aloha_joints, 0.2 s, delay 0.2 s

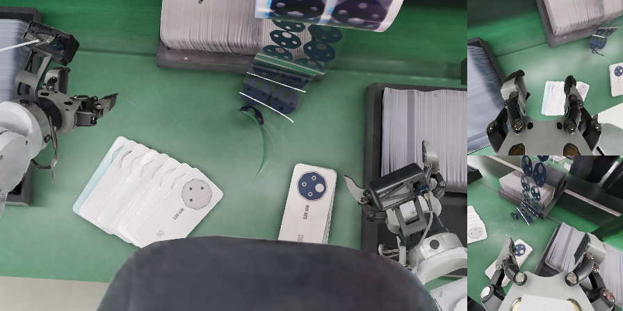R joints -131 -56 95 -135 -76 -5 14, 332 -213 193, 86 36 -36, 44 -88 17, 120. L joints 88 -54 -86 -120 45 4 -67, 412 244 175, 54 -30 -78, -31 -94 14, 71. Camera 185 3 1058, 16 1 -99, 6 -100 0
[1.529, -0.944, -1.494, -2.094, 0.782, 0.075, -1.169, 0.59, -2.279, -0.984, 1.666, -2.350, -1.318, -0.091, 0.247, 0.99]

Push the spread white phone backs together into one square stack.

[1.493, -0.889, -1.472, -2.008, 0.670, 0.011, -1.233, 0.39, -2.273, -0.903, 1.651, -2.344, -1.355, -0.160, 0.270, 0.96]
